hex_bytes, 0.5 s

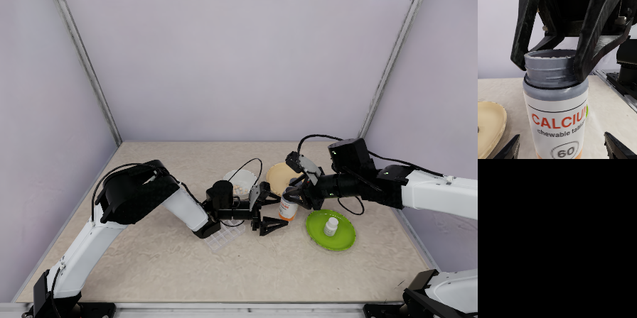R 143 471 437, -69 59 42, -52 0 -86, 43. L 127 550 430, 100 0 -1, -1 0 -100, 79. Camera 653, 0 63 77, 100 0 0

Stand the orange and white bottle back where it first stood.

8795D866794680A90B9AB9BD8AD58781084083F1FC
